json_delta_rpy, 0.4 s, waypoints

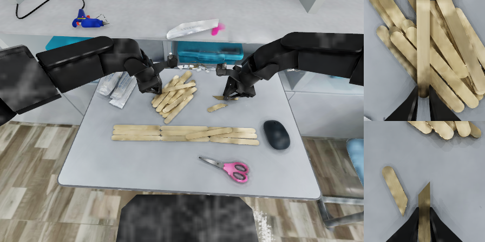R 581 -133 13, 2 42 -91, 100 -3 0, 15. L 598 109 24, 14 -30 -94, -95 -31 -4, 15. Base. Camera 217 26 461, 50 0 -86, 0 -100 0

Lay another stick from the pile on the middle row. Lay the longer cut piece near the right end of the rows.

{"right": {"position": {"x": 0.4, "y": -0.5, "z": 9.3}, "rotation": {"roll": 0.3, "pitch": 0.1, "yaw": 0.1}, "grip": 0.09}, "left": {"position": {"x": -2.9, "y": -0.4, "z": 3.2}, "rotation": {"roll": 0.1, "pitch": 0.6, "yaw": -0.2}, "grip": 0.10}}
